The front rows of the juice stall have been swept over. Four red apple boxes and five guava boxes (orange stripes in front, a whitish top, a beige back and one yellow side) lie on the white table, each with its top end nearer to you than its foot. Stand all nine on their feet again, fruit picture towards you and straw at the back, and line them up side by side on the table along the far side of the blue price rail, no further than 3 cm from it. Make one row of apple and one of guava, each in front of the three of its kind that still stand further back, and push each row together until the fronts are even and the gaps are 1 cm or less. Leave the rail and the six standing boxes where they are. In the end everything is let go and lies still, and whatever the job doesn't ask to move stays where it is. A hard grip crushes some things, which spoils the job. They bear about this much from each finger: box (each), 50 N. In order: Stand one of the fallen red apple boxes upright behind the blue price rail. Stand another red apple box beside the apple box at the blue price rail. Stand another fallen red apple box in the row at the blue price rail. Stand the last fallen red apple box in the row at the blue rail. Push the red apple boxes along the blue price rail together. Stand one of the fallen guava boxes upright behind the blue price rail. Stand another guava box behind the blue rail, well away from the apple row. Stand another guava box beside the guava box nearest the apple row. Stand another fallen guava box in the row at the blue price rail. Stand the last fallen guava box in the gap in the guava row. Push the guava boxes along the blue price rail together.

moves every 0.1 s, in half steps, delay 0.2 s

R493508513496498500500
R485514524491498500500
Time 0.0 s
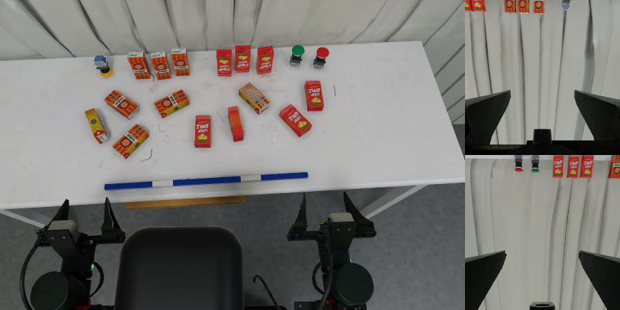C566 R551669294500506600400504499084 L424669293496502600400504496084

R475516538488496499500
R473516546487498498500
R471510552487496498488
R470500554489496501488
R468506555488496502484
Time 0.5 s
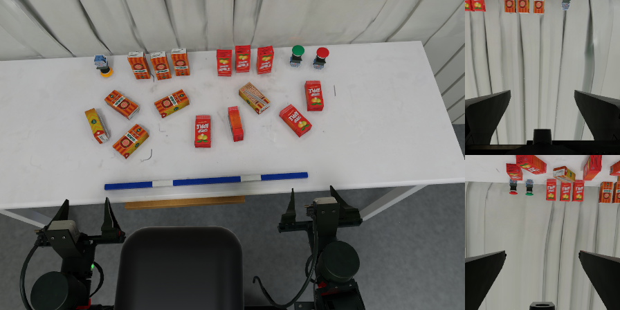C566 R547677301497522597400506495082 L424669293496502600400504496084

R468512555485496501490
R470514554484496500495
R467516554482496500500
R467520554482496500500
R468526551482496500500
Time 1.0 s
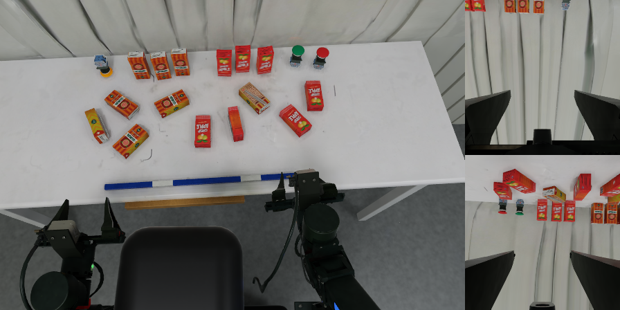C566 R540683313493538592401507490064 L424669293496502600400504496084

R468530551482496500500
R466528552485496501500
R466528552488496502500
R465528550488496502500
R464528551488496502500
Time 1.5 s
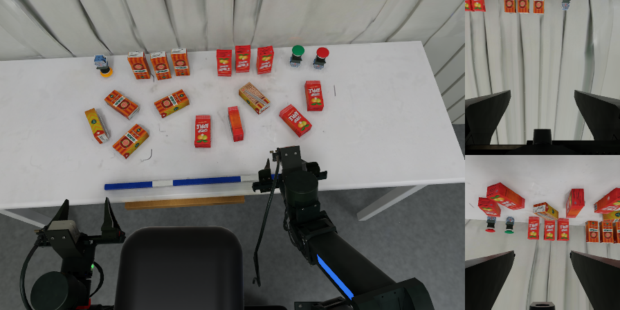C566 R533690325492552585401507486064 L423669293496502600400504496084

R464530551489496501500
R465532550489498501500
R465532550492498502500
R464530551495498503500
R465530550495498503500
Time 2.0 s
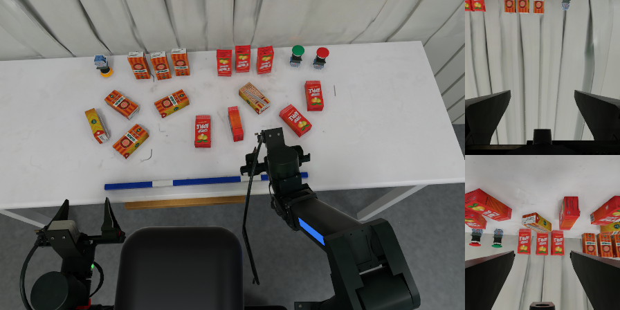C566 R525698337490559580402506484064 L423669293496502600400504496084

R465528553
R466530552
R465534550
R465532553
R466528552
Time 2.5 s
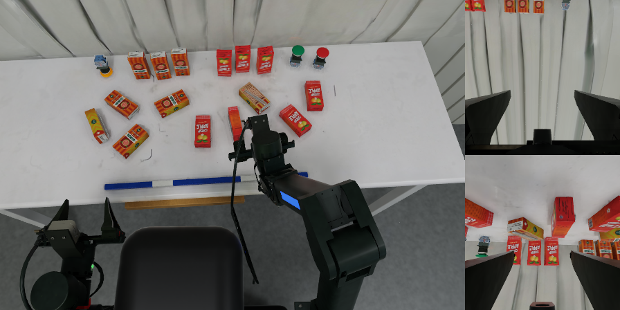C566 R518706349488562577402504482064 L423669293496502600400504496084

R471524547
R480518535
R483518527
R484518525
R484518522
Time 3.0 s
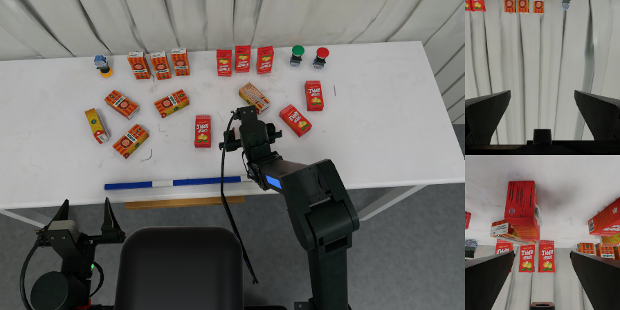C566 R512711359488562578402504482064 L423669293496502600400504496084

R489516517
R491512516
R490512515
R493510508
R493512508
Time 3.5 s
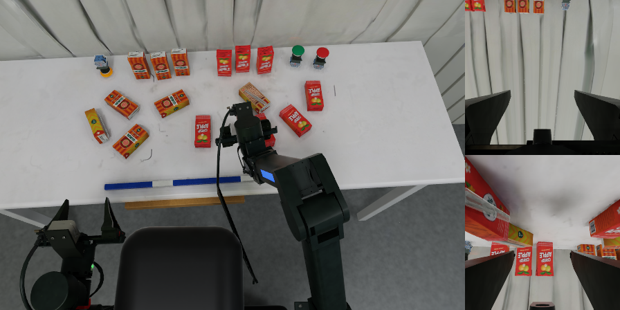C566 R509714363488561578402504482064 L423669293496502600400504496084

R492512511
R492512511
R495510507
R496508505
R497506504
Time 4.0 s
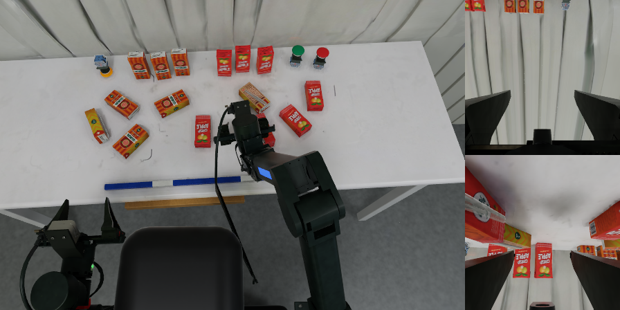C566 R508715365488562578402504482064 L423669293496502600400504496084

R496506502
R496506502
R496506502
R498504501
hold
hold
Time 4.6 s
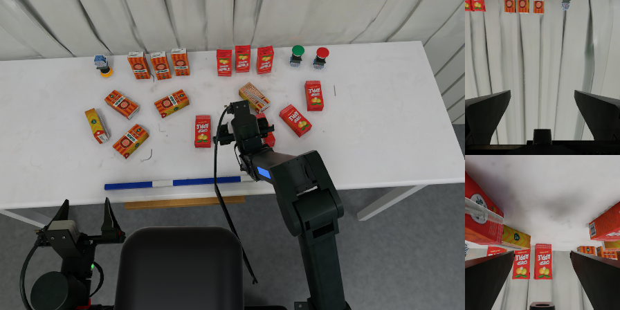C566 R507716365488562578402504482064 L423669293496502600400504496084

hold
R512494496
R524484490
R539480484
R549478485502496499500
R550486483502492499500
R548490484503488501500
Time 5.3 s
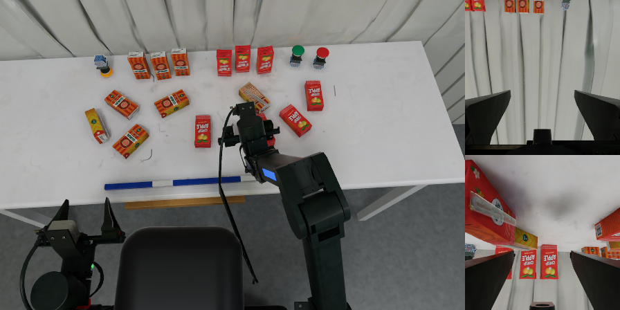C566 R513715363489563577401504483064 L423669293496502600400504496084

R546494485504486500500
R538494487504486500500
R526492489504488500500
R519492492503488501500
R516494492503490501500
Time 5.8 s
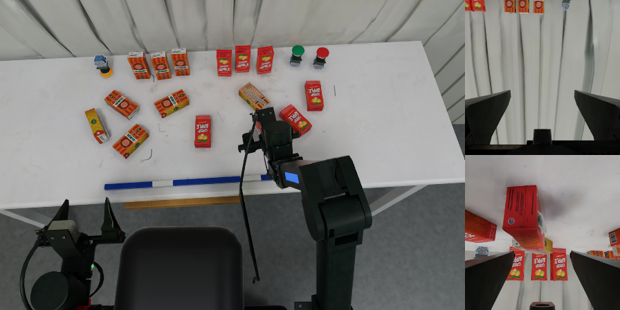C566 R525716359485563576403504477064 L423669293496502600400504496084

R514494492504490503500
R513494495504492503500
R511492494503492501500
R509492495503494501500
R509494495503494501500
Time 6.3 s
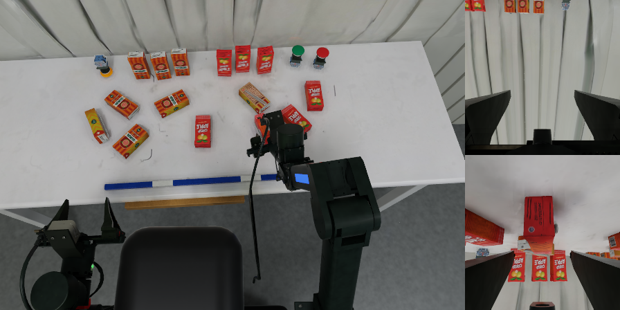C566 R529716357481563575404503472064 L423669293496502600400504496084

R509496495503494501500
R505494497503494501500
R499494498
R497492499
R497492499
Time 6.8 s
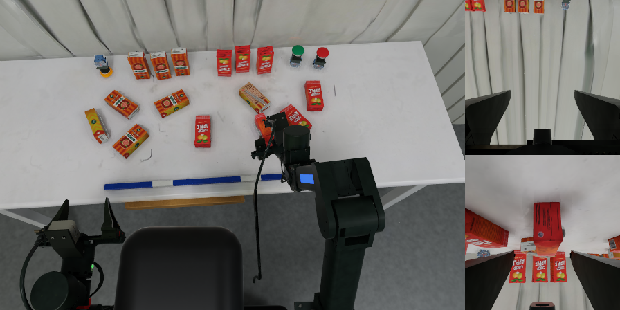C566 R531717356479564574405503470064 L423669293496502600400504496084

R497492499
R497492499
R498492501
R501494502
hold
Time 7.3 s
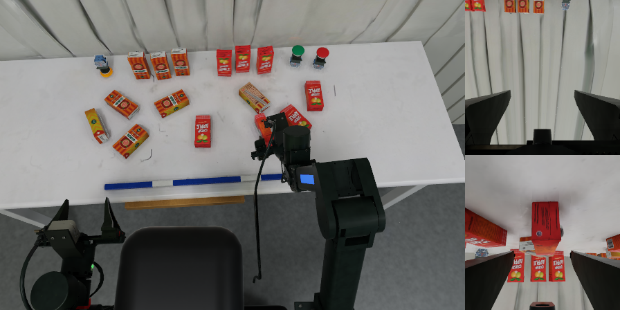C566 R531717356478563574405503469064 L423669293496502600400504496084

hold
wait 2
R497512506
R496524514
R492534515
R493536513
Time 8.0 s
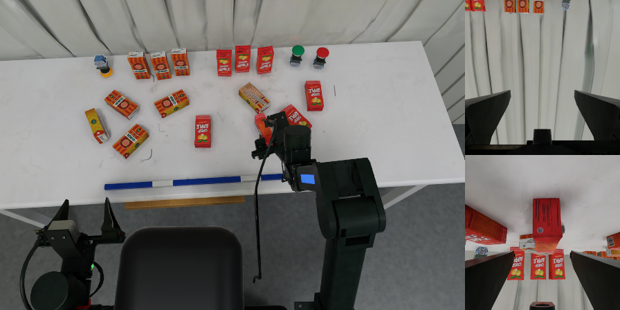C566 R531717357478562575405503469064 L423669293496502600400504496084

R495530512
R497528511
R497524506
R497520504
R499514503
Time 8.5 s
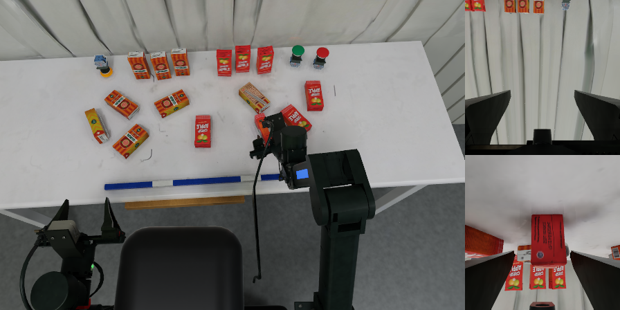C566 R530723359477562575405503468064 L423669293496502600400504496084

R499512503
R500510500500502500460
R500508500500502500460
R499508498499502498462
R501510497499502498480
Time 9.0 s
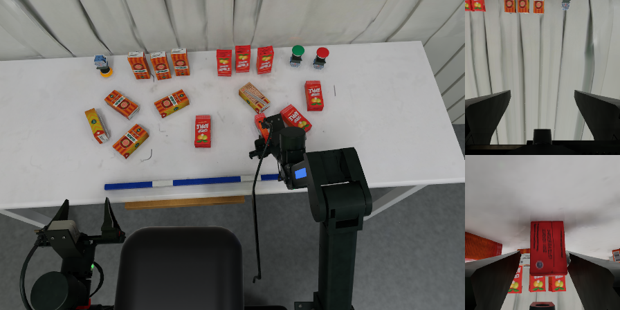C566 R530725360477562575405503468041 L423669293496502600400504496084

R501510497497502499484
R501510497497500499485
R500510496497500499485
R500496496
R500482496
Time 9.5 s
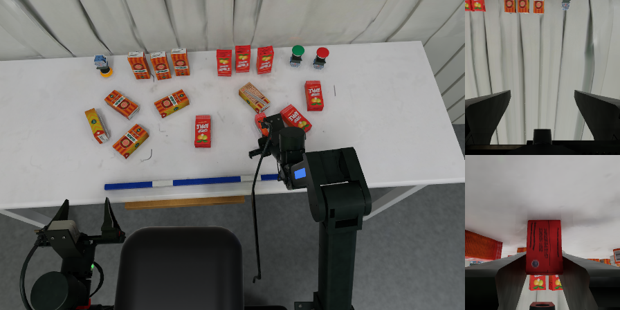C566 R530725360478561576405504469027 L423669293496502600400504496084

R501466481485502506490
R503450471477504512490
R502444470473506517490
R500446470472506519490
R500454470470506520490
R499458473470506520490
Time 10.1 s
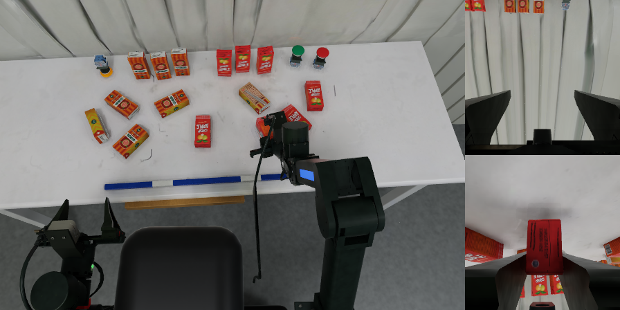C566 R530719354476572565404493472027 L423669293496502600400504496084

R499460476470508520490
R499462476470508520490
R499466476472506519490
R498470479474506519490
R497474490469542532490
